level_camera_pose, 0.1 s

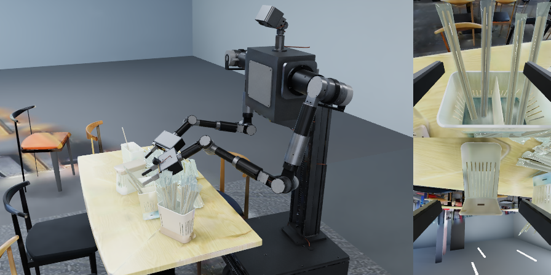R -268 807 1906, -66 50 -56, 65 1 -76, 82. L -254 754 1578, -85 50 -15, -17 -1 98, 82. Camera 927, 0 34 94, 100 0 0
R433702727434550444565501424082 L437689645415550485483499598082

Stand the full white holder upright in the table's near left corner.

L438687645415550485482498598082
